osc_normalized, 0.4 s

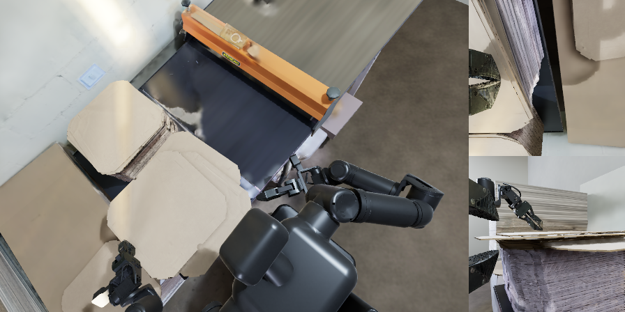R 193 -121 259, 53 85 -3, -2 -3 -100, 41. L 480 361 270, 70 -7 -71, 70 -8 71, 0. Camera 75 -52 1259, 30 -13 -95, -74 -66 -14

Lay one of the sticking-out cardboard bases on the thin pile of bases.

[0.066, 0.110, -0.008, 0.007, -0.005, -0.005, 0.24, -0.001, 0.001, -0.020, -0.001, 0.005, 0.000, 1.00]
